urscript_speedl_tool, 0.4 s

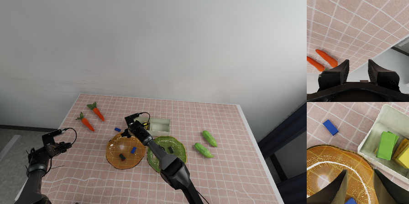R -115 808 492, -19 88 43, 89 -3 46, 36. L -489 761 355, -25 82 51, -90 1 -45, 36. Camera 903, 2 73 68, 100 -3 0

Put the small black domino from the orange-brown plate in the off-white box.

speedl(in_tool([-0.086, -0.094, 0.004, 0.11, -0.28, -0.30]), a=5) # right
rq_move(166) # right
speedl(in_tool([0.000, 0.000, 0.000, 0.00, 0.00, 0.00]), a=5) # left
rq_move(163) # left
